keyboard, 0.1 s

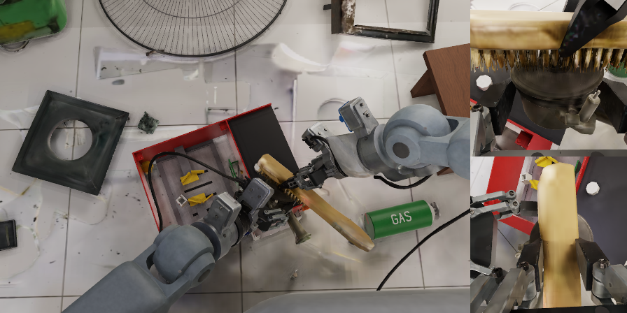R 105 960 245, -58 82 -4, 63 47 62, 29. L 93 1003 233, 60 63 50, 73 -17 -66, 68. Camera 1183, 0 96 30, 100 0 0

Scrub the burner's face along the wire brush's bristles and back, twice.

R> a1 f1 x29 L> x41
